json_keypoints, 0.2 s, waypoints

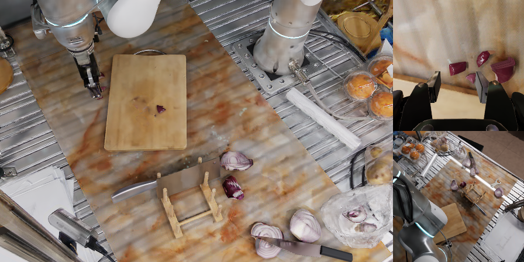R 570 -129 42, -1 0 -100, -22 -98 0, 47. Camera 642 543 999, -25 -38 -89, -88 48 4
{"arm": {"points": [571.4, -129.3, 162.2, 577.1, -96.6, 42.1, 562.3, -162.3, 42.4]}}

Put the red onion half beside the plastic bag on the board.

{"arm": {"points": [573.9, -129.6, 168.5, 585.7, -76.6, 48.6, 562.0, -182.3, 48.5]}}
